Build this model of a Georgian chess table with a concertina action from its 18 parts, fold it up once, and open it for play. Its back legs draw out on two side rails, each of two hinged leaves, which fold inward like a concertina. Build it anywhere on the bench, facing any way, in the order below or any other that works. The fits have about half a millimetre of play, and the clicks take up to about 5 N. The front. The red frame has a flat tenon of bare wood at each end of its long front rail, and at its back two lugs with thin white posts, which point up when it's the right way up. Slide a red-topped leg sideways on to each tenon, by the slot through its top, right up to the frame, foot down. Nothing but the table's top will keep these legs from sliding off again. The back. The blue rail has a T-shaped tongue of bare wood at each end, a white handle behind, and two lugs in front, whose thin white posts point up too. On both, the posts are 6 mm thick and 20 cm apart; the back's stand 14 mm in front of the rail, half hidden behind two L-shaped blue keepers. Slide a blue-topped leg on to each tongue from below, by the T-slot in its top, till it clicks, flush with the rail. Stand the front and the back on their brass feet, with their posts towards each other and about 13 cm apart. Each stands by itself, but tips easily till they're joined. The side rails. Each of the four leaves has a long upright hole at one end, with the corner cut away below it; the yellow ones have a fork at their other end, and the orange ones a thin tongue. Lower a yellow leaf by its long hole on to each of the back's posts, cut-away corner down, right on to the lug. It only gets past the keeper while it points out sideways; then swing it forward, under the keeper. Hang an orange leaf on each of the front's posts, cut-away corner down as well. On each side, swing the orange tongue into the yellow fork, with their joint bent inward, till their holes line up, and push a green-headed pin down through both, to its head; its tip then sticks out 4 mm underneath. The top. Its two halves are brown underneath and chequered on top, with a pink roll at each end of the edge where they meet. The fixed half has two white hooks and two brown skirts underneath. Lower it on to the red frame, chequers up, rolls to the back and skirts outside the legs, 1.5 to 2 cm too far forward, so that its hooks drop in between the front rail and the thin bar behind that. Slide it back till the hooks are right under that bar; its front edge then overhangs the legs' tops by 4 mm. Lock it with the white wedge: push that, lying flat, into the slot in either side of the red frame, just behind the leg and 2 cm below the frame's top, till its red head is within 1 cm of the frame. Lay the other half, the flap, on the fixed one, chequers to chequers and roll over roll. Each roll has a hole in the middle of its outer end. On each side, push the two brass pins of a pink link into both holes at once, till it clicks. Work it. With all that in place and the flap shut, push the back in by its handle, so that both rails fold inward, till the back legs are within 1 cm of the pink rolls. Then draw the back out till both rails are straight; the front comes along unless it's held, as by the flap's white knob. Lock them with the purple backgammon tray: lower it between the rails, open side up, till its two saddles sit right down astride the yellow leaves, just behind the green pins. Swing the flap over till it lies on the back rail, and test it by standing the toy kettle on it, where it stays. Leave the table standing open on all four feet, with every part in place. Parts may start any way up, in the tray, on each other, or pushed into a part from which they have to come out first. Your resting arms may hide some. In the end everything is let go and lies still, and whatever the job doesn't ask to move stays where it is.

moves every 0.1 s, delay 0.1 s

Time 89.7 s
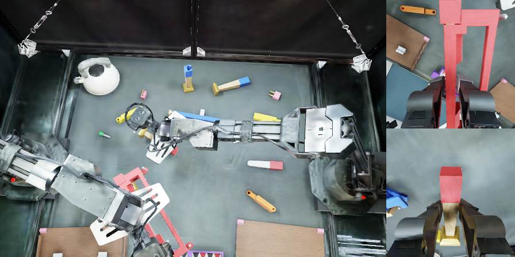C569 R480720323473595515450500413019 L474674267502600500582499557014

L510502501499478500490
L511502501499478500490
L511502501499477499490
L511502501499477499490
L510503501499477499490
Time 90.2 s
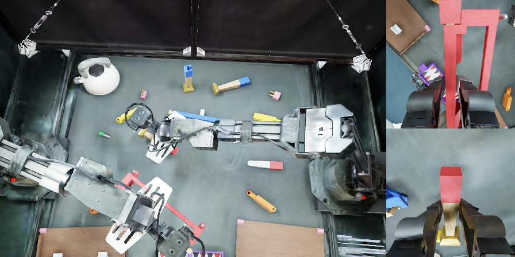C569 R480720323473595515450500413019 L477676267501600500558500582014

L511502501499478499490
R508488499504495499490 L511502501499478499490
R516476498509490497490 L511503501499478500490
R515479498508491497490 L509500501500485500490
R518477496509490496490 L509499502500486499490
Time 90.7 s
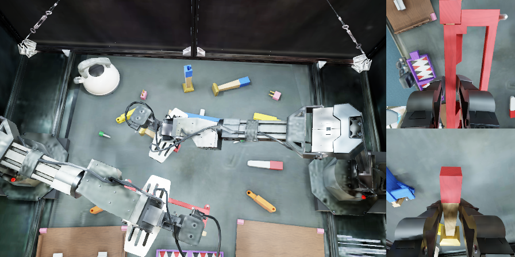C569 R482714324473594519455505411019 L480679266500600500528500596014

R522476496510489494490 L508500502500485499490
R522478496509490494490 L508500502499486499490
R523476497510489494490 L509500502499485499490
R525475498511489494490 L510500503499483499490
R524477498511490495490 L509500502500485499490
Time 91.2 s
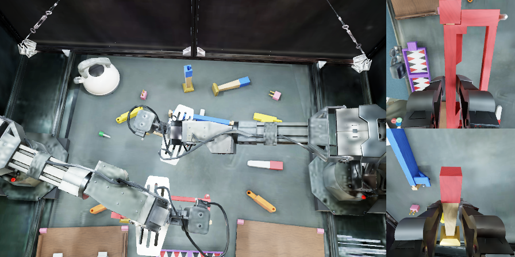C569 R490702323475593528470520407019 L482681266499600500507500600014

R525477499511490495490 L508500502500486499490
R527476500512490494490 L509501502500484499490
R526478501511491494490 L509501502500485499490
R527478502512491493490 L509501503500485499490
R529477502513491493490 L509501502500485499490
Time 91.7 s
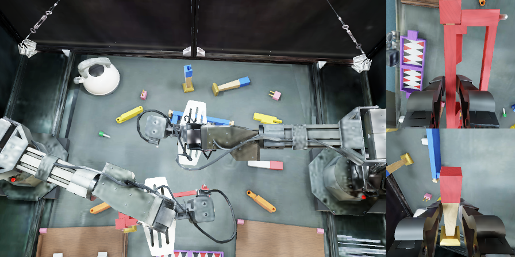C569 R499688324475588540486537408019 L484683265499600500484500599014

R528477502512491493490 L509501503500485499490
R528477502513491493490 L509503503499488498490
R529478504513491493490 L507506503499490498490
R528478504513492493490 L506508503500492499490
R525476501514490492490 L503513504500495500490
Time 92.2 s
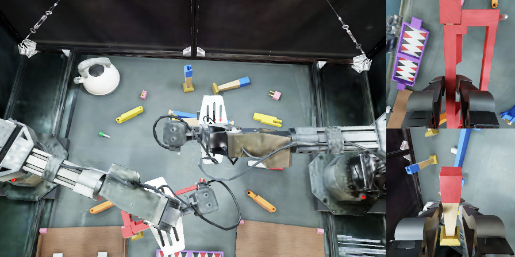C569 R511674325475582552501554416019 L487685265500600499467501594014

R523474499516489491490 L501514504
R516484498512492493490 L500510504
R512484495512491493490 L500505504
R511481493514489491490 L500502504
R511473490517487489490 L500501504
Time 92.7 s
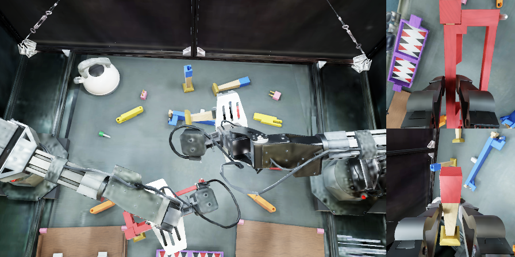C569 R518661325473573563518568429019 L487689264500600499465501594014

R510471487517486489490 L500500504
R510468488518487490490 L500501504
R510465489518488491490 L500500503
R505476492513492494490
R506476492512493495490
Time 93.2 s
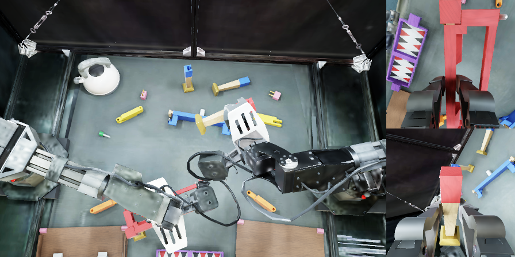C569 R524646320469561573541578452019 L488690265500600499464501593014

R508473492514493494490
R507475491513493494490
R509474490513494494490
R511471491514494494490
R511472491514494494490
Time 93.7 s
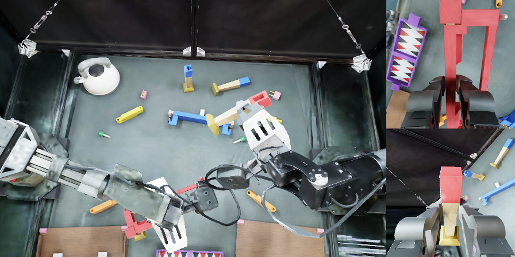C569 R529634317465551579552581471019 L488690265500600499464501593014

R509480486515494491490
R508488481517494487490
R501509477514496485490
R495527476511498485490
R490540476510499484490
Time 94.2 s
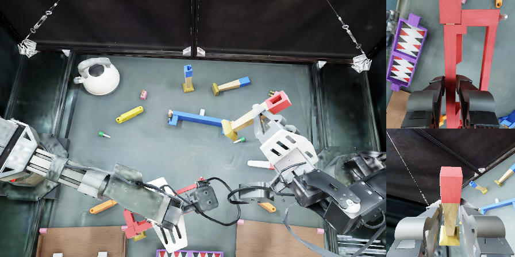C569 R534627311464542584565576490019 L488690265500600499464501593014

R491533482508499488490
R493535482508500487490
R495540481509500486490
R496546478510500484490
R498547477511499484490
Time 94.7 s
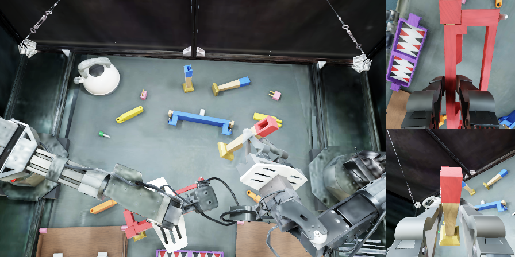C569 R532639304471540587577564496019 L488690265500600499464501593014

R501547478512500483490
R502543480512500484490
R504543481513499484490
R506544482514499484490
R506539483513499486490
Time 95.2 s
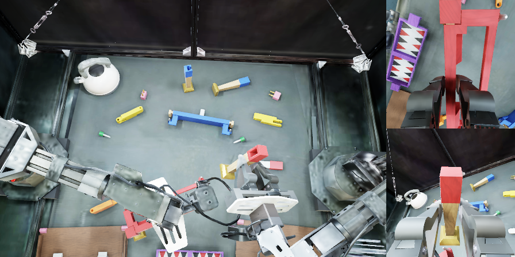C569 R532655296478535591589546504019 L488690265500600499464501593014

R503540484512497486490
R500542485512495485490
R499542486511494486490
R495543488510493487490
R492544489509491487490
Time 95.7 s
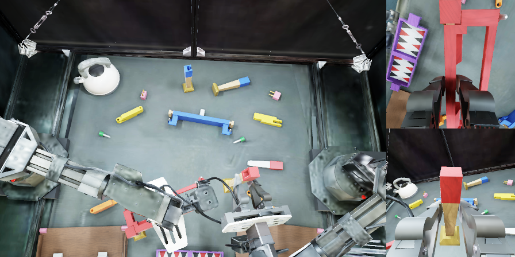C569 R532670289478529593595528514019 L488690265500600499464501593014

R490546490509490487490
R494535493508492490490
R495535495508492490490
R495536496508492490490
R495537496507492490490
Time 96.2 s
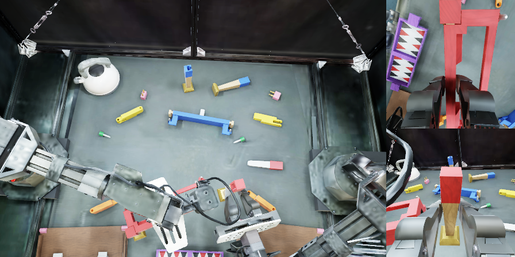C569 R528684286471527592595515526019 L488690265500600499464501593014

R497532497507493491490
R497527498506494492490
R498524499506495493490
R499521499505496494490
R500518500505496495490
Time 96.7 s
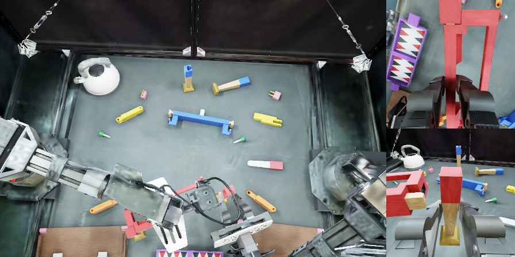C569 R524694284466528590594507534019 L488690265500600499464501593014

R501514501505497495490
R500510501505498496490
R498509500505499496490
R496507500505499497490
R494506499504499498490
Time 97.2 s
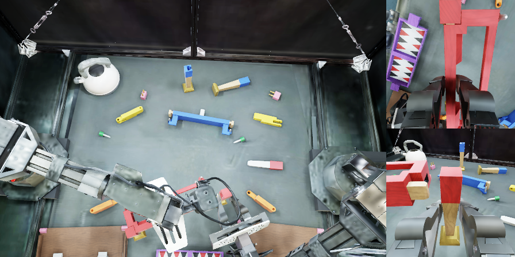C569 R523697283464528589593504536019 L488690265500600499464501593014

R497505500504500498490
R499505502504500498490
R501506503504500498490
R501505503504500498490
R501505503504500498490
R502505504504500498490
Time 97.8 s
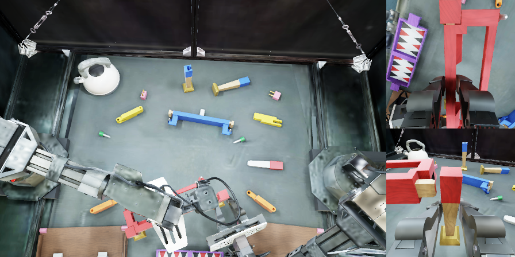C569 R521697282464527589593504537019 L488690265500600499464501593014

R501503503503500499490
R502502502
R502502502
R502502502
R502501502
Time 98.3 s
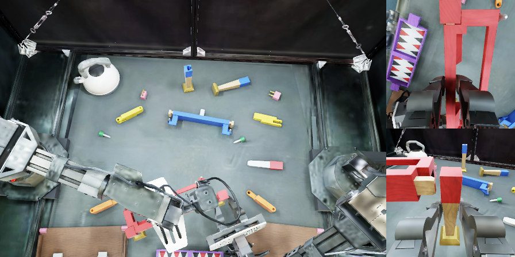C569 R522698283464525590593502537019 L488690265500600499464501593014

hold
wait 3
R498499499
R497499498
R496499498499500499490
R494499496
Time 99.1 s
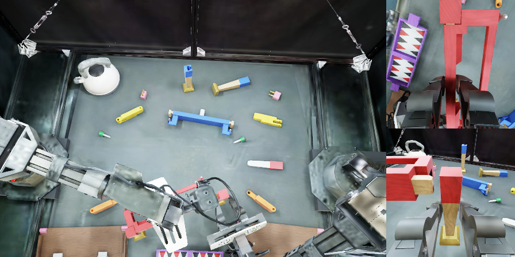C569 R522698283464525590593500537019 L488690265500600499464501593014

R493499498
R493500499
R494501498
R496503495
R497502493
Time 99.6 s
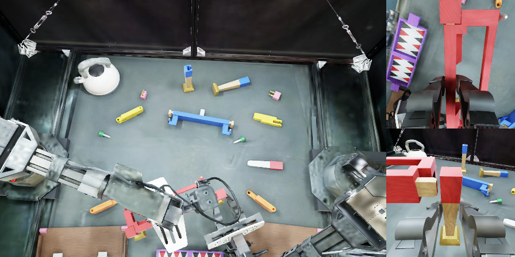C569 R521698283465525590593500537019 L488690265500600499464501593014

R498500492
R498497493
R498495494
R497496496
R496496498
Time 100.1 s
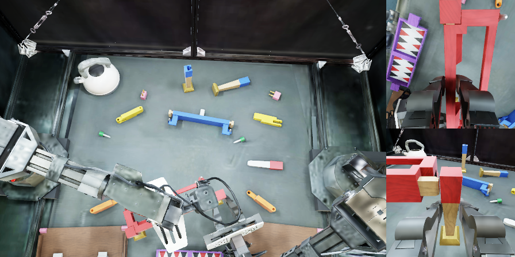C569 R520698283465525590593499536019 L488690265500600499464501593014

R496498499
R496500499
R496501497
R497502496
R498501494
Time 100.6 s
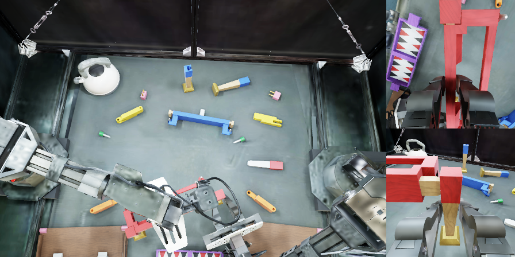C569 R520698283465525590593499537019 L488690265500600499464501593014

R499500493
R498498494
R498495494
R497496496
R496496498
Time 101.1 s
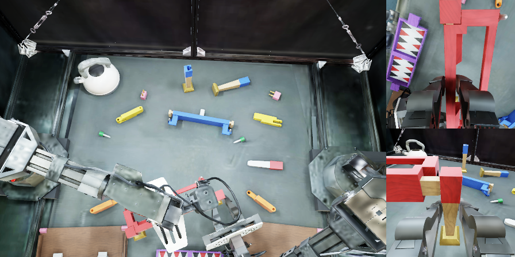C569 R519698283465525590593499536019 L487690265500600499464501593014

R497498497
R497500495
R497499495
R497500495
R496499496
R494499495
R492500494
R492500494
R492499495
R492499495
R493499496
